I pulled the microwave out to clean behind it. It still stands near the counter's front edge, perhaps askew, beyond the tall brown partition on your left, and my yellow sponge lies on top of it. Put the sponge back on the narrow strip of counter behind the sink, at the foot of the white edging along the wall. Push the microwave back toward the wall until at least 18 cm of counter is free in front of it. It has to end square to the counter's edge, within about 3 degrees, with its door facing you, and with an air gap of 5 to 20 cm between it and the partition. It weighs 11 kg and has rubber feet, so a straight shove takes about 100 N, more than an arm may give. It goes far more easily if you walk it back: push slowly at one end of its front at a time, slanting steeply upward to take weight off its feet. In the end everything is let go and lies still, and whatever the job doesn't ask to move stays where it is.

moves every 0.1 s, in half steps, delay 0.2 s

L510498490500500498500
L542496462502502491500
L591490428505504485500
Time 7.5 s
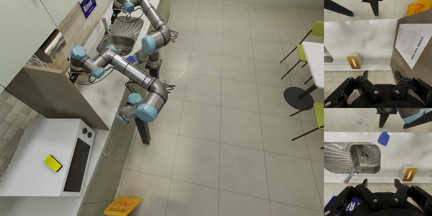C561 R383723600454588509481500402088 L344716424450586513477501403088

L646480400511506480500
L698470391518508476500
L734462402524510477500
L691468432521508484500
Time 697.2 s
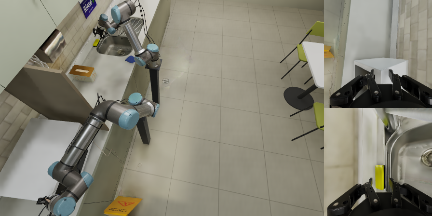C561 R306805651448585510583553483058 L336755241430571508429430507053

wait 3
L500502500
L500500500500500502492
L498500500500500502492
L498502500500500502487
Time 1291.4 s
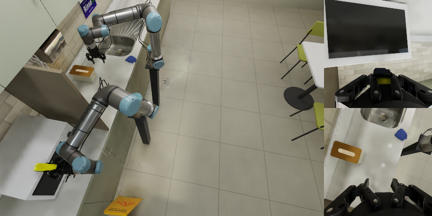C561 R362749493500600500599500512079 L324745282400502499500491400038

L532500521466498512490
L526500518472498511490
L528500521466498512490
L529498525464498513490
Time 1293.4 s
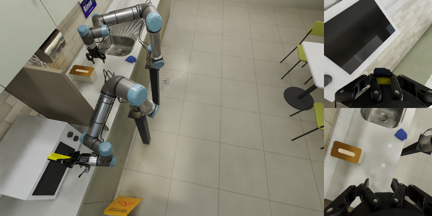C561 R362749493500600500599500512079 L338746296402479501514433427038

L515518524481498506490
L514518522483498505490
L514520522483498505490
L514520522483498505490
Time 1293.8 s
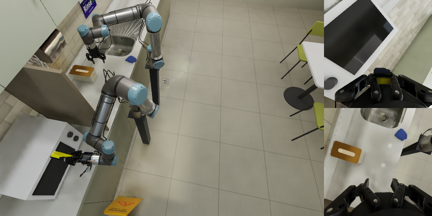C561 R362749493500600500599500512079 L340748299403476502517427434037

L514520522483498505490
L512518520485498505490
L511518518487498504490
L511518516487496504490
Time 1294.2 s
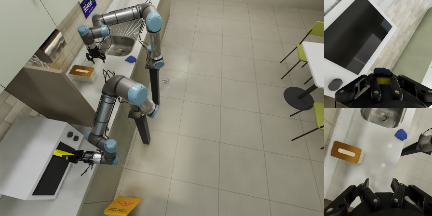C561 R362749493500600500599500512079 L341749301403474503519423439037

L509516517489496504490
L509516515489496504490
L506514513491498504490
L506512513491498504490
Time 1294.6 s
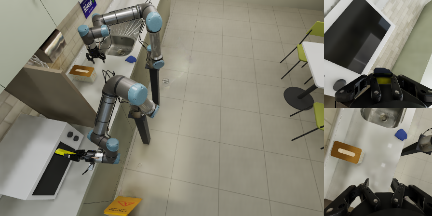C561 R362749493500600500599500512079 L343751303404472503521419445037

L506512511492498503490
L504512509494498503490
L504510509494498503490
L503510508
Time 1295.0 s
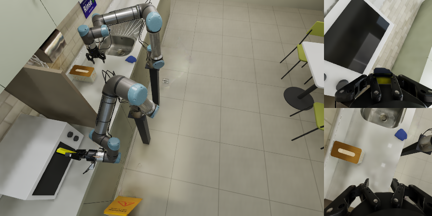C561 R362749493500600500599500512079 L344752305404471504523418448037

L503510508494500503490
L503510508
L503510508494500503490
L503510508
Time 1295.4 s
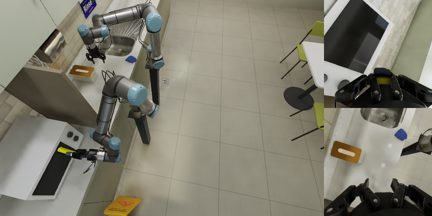C561 R362749493500600500599500512079 L344752306405470504525417451037

L503510508496498501490
L503508508496498501490
L503508508
L503508508496498503490
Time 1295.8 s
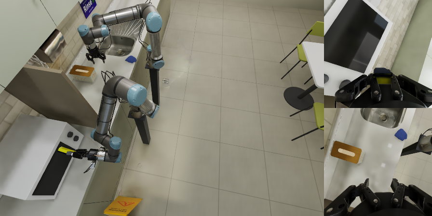C561 R362749493500600500599500512079 L345753306405469504526416452037

L503506508494498503490
L503506508494498503490
L501506506
L501506504
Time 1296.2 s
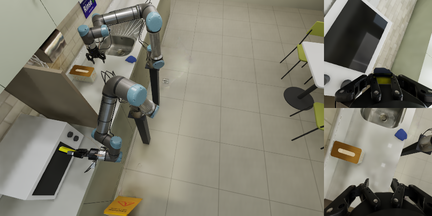C561 R362749493500600500599500512079 L345753307405468504527415454037

L500506502
L500506500
L500506500
L500504500
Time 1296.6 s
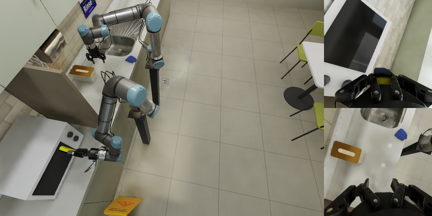C561 R362749493500600500599500512079 L346754308406467504528415456037

hold
hold
hold
L504504509492498503490
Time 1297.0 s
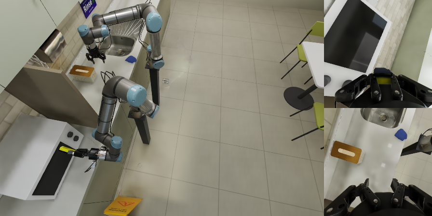C561 R362749493500600500599500512079 L346754308406467504528415456037

L510508519487496506490
L510508519487496506490
L513510526483494509490
L516510530479494510490
L513508526483494507490
L516508530481494510490
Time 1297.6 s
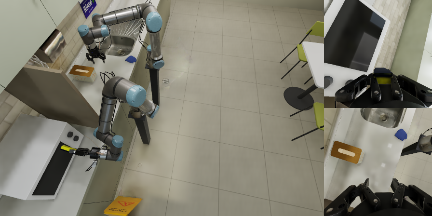C561 R362749493500600500599500512079 L347755310406465504531413461037

L516508532481494510490
L513506526485494507490
L516508530485494509490
L516508532483492509490
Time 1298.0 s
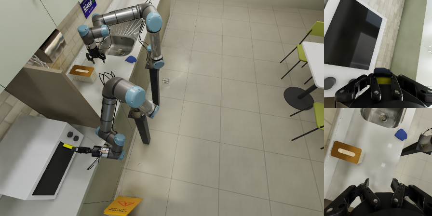C561 R362749493500600500599500512079 L348757314408462505535412469037

L513506526487494506490
L516508530487494506490
L516508532487494506490
L513508526489494506490
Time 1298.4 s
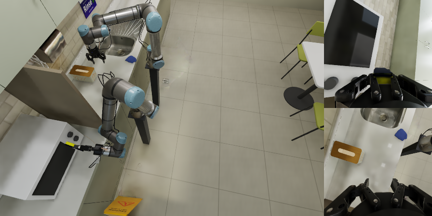C561 R362749493500600500599500512079 L350758317409459505538411475037

L516508530489494506490
L516510532489492506490
L513508526491494504490
L513510528492494503490
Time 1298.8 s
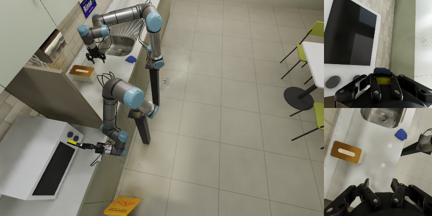C561 R362749493500600500599500512079 L352759321410457504541411480037

L514512532492494503490
L511510524494496501490
L511510528494496501490
L512512532494494501490
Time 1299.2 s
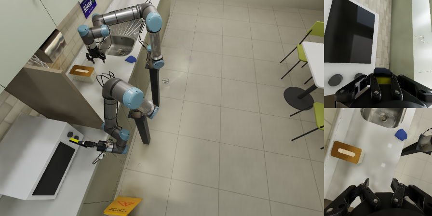C561 R362749493500600500599500512079 L354760324410456503543411484037

L509508527494496501490
L510508531494496501490
L508508535494496503490
L507506527494496503490
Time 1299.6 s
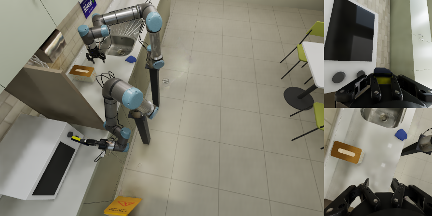C561 R362749493500600500599500512079 L355762328410456503544411487037

L506506531494496503490
L506508533494496501490
L505508528
L506508531
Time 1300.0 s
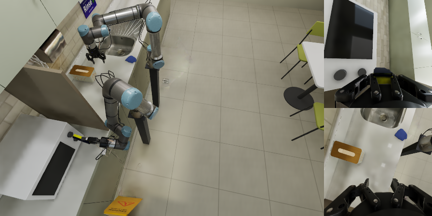C561 R362749493500600500599500512079 L356763331411455502545411490037

L505508536494496501490
L503504530
L502504534494496501490
L501504536494496501490
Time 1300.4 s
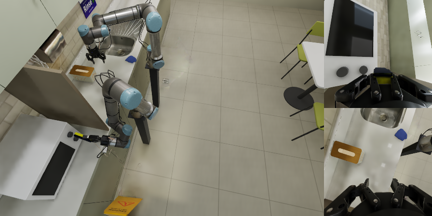C561 R362749493500600500599500512079 L356764335411455502545411492037

L501502530494498501490
L496502533492498503490
L492500536492498503490
L493500528494498503490
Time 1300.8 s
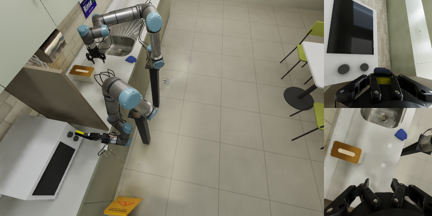C561 R362749493500600500599500512079 L357765339411455501545411494037

L485498527494498503490
L478496524492498503490
L479494520494498503490
L477496518
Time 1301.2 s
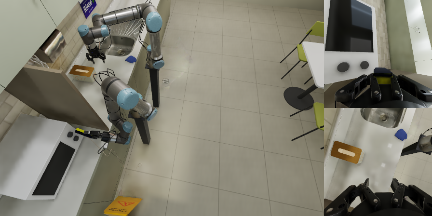C561 R362749493500600500599500512079 L355765343411454502546411497037

L475498517
L474500515
L474502515498502502490
L474504515
